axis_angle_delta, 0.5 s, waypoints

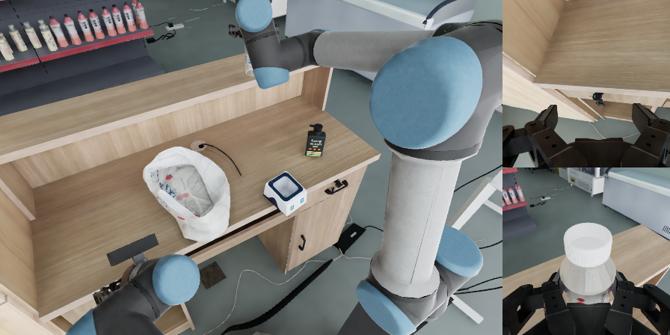R 718 -283 412, 74 -44 -51, -51 -86 1, 52. L 339 285 100, 57 37 -73, 22 -93 -30, 85. Camera -66 184 777, 60 -35 -71, -51 -86 0

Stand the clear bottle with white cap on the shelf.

right position: 3.0 0.1 0.2; rotation: 0.02 -0.21 -0.98 3.3; gripper: 1.2
left position: 0.0 0.0 0.0; rotation: -0.10 0.77 -0.63 0.1; gripper: 8.5
